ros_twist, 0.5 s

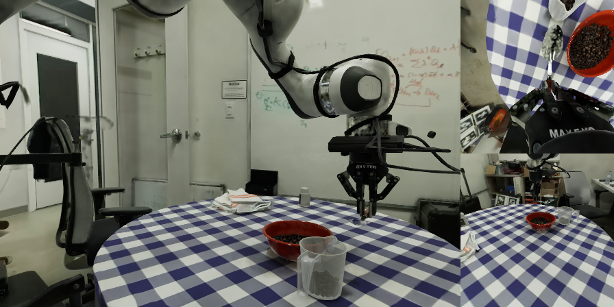R 717 -218 107, 0 -2 -100, -7 100 -2, 14. Camera 40 -391 294, 75 65 -8, 66 -76 0

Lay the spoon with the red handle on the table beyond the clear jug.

twist: {linear: {x: -0.002, y: 0.003, z: -0.106}, angular: {x: 0.01, y: 0.00, z: -0.01}}
gripper: {position: 0.000}
